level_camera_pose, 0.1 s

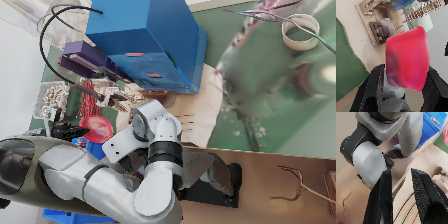R -390 594 114, -65 73 -20, -52 -23 82, 19. L -585 630 198, 93 33 17, 37 -82 -44, 35. Camera 722, -44 85 28, 89 46 0
R402649279435573480448477582019 L354657299593533517537418456035

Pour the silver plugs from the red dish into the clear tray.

R402649279435573480448477582020 L359658297596527511530413461028
